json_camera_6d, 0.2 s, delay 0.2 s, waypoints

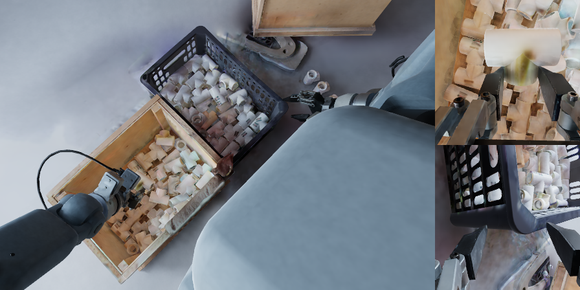R 212 -109 1022, -67 -9 74, -49 -70 -53, 63. L -232 125 1029, 21 -9 97, 84 52 -13, 32. Camera 1188, 0 -21 -98
{"right": {"position": [0.212, -0.109, 1.022], "rotation": [-0.563, 0.710, -0.424, -0.485, -0.698, -0.526], "gripper": 0.063}, "left": {"position": [-0.232, 0.125, 1.029], "rotation": [0.498, -0.846, -0.188, 0.842, 0.524, -0.130], "gripper": 0.032}}

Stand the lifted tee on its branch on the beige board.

{"right": {"position": [0.169, -0.099, 0.992], "rotation": [-0.512, 0.695, -0.504, -0.535, -0.718, -0.446], "gripper": 0.069}, "left": {"position": [-0.219, 0.104, 1.011], "rotation": [0.511, -0.809, -0.291, 0.815, 0.564, -0.136], "gripper": 0.000}}
